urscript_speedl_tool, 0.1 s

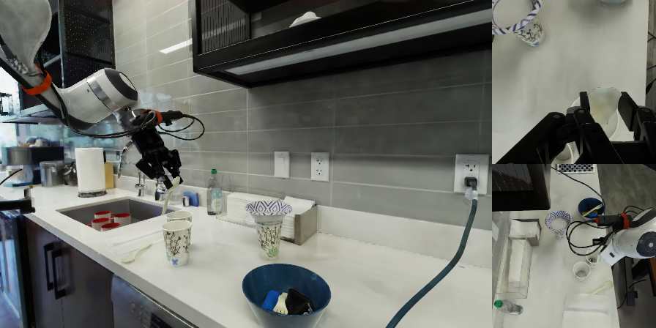R -205 112 667, 54 83 -13, -47 17 -87, 36. Camera 359, 0 9 100, 100 1 0

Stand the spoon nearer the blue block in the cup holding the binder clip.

speedl(in_tool([0.016, -0.049, 0.020, 0.14, 0.51, -0.66]), a=5)
rq_move(254)
